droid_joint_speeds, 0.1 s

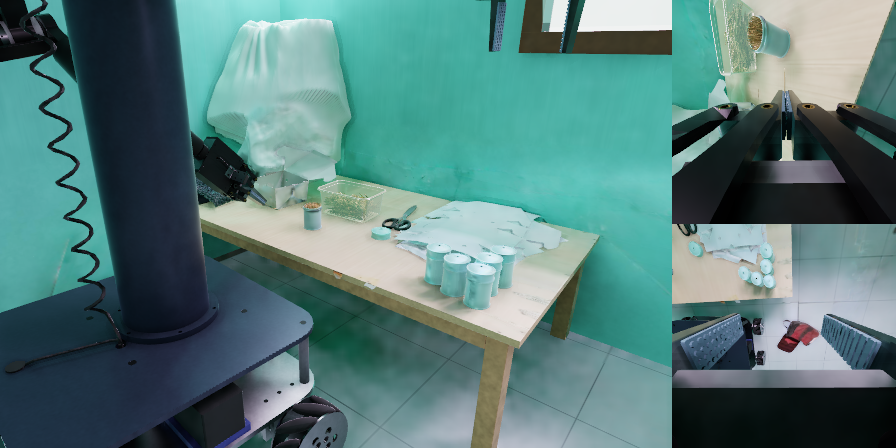R joints 14 -8 -114 94 102 16, 316 -492 444, 3 2 -100, 2 -100 -1, 84. L joints 79 67 -84 39 68 -26, 340 155 85, 72 1 -70, -69 -14 -71, 0. Camera -319 -758 452, 67 65 -36, 70 -72 0

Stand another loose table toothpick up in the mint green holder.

[0.00, 0.00, 0.00, 0.00, 0.00, 0.00, 0.00, -0.28, 0.17, -0.03, -0.33, 0.04, 2.12, 1.00]
